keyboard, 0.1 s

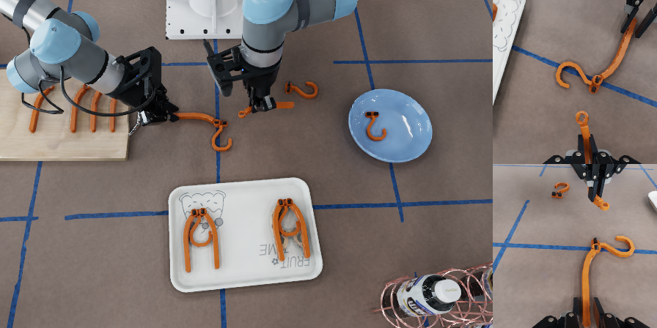R -130 793 492, 57 82 5, 8 0 -100, 24. L 60 744 489, 0 100 0, -41 0 91, 10. Camera 814, 5 91 42, 100 -6 0

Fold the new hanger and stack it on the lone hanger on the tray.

L> f3 x10
